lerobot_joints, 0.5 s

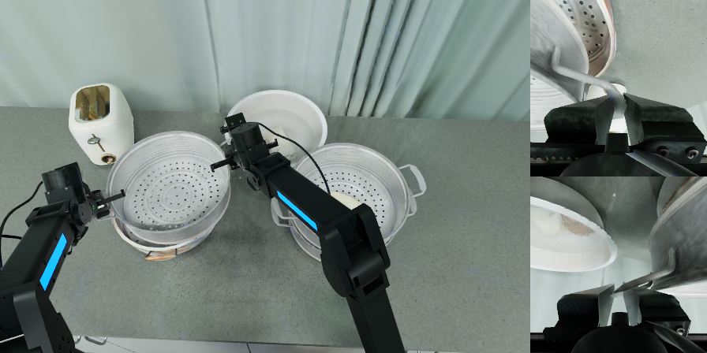R joints 31 132 107 -12 6 3, 553 62 202, 72 33 -62, -42 91 0, 11. L joints 18 91 59 -20 -3 -6, 388 395 200, 53 25 -81, -42 91 1, 9. Camera -5 -17 949, 54 1 -84, 0 -100 -1
{"right_j1.pos": 31.0, "right_j2.pos": 131.7, "right_j3.pos": 107.0, "right_j4.pos": -11.7, "right_j5.pos": 6.2, "right_j6.pos": 3.4, "right_grip.pos": 13, "left_j1.pos": 18.2, "left_j2.pos": 91.2, "left_j3.pos": 59.0, "left_j4.pos": -19.7, "left_j5.pos": -2.8, "left_j6.pos": -5.8, "left_grip.pos": 10}

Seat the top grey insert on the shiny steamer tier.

{"right_j1.pos": 32.5, "right_j2.pos": 137.3, "right_j3.pos": 113.4, "right_j4.pos": -10.5, "right_j5.pos": 5.5, "right_j6.pos": 2.4, "right_grip.pos": 0, "left_j1.pos": 21.6, "left_j2.pos": 93.5, "left_j3.pos": 57.4, "left_j4.pos": -12.8, "left_j5.pos": -2.0, "left_j6.pos": -4.3, "left_grip.pos": 0}
